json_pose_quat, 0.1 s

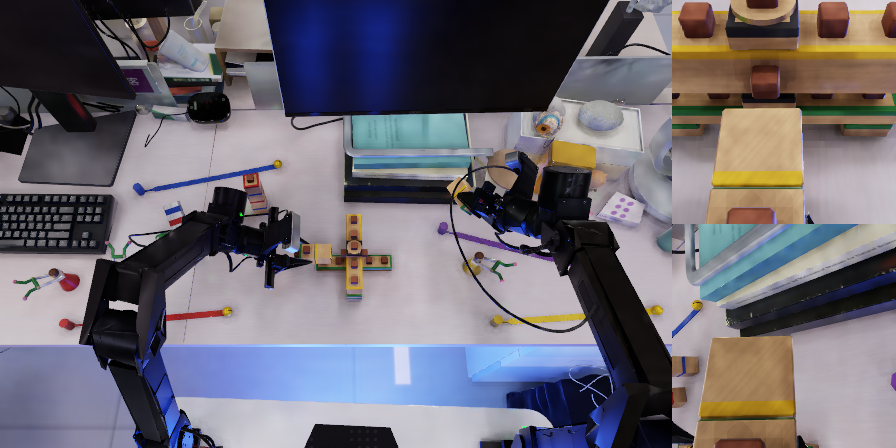R 421 -201 188, 55 58 -60, -4 -70 -72, 31. L 360 99 62, 2 -86 -51, -100 -3 1, 31. Camera 13 3 945, 43 4 -90, 4 -100 -3
{"right": {"position": [0.421, -0.201, 0.188], "rotation": [0.367, -0.884, 0.132, -0.259], "gripper": 0.031}, "left": {"position": [0.360, 0.099, 0.062], "rotation": [0.345, 0.626, -0.604, 0.353], "gripper": 0.031}}

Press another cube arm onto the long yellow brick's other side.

{"right": {"position": [0.418, -0.175, 0.179], "rotation": [0.370, -0.877, -0.066, -0.300], "gripper": 0.018}, "left": {"gripper": 0.019}}
